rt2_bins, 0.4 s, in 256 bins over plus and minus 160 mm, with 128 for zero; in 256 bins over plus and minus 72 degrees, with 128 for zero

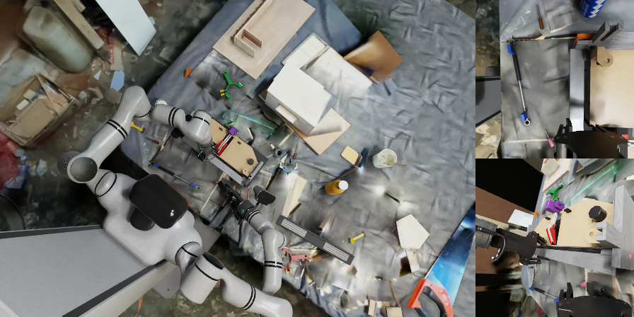R 232 -92 70, 12 80 -59, 20 -60 -77, 34. L 286 33 83, -9 -7 -99, 100 2 -9, 27. Camera 179 -200 1321, 14 11 -98, 63 -78 0

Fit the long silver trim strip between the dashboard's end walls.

0 128 128 128 128 128 128 120 128 127 123 132 129 128 255
